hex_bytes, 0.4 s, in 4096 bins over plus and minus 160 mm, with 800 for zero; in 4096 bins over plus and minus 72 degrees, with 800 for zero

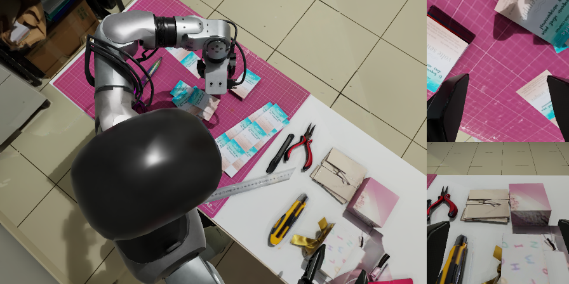R 249 580 -97, 52 28 81, 83 7 -55, 82. L 7 675 348, -1 100 -1, -100 -1 2, 60. Camera 748, 0 97 24, 100 0 0

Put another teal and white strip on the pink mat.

800800800800800800000C1850D822803808B1B482
